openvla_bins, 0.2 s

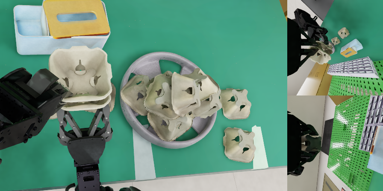R -117 -7 691, -5 -98 -22, -98 9 -18, 59. L -138 -1 600, 24 -10 97, 55 -80 -22, 12. Camera 887, 33 -41 -85

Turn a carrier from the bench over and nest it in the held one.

128 128 128 128 128 128 115 127 131 132 129 129 128 0
